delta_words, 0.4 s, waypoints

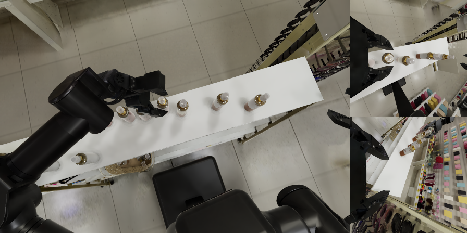R 553 672 186, -58 58 57, 71 2 70, 103. L -40 687 175, 54 84 0, 0 -1 -100, 60. Camera 794, 0 98 18, 100 0 0

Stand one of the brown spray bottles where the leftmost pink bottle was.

R left 3 up 9 ccw 1 close 40 L left 4 up 5 near 1 tipaway 0 open 2
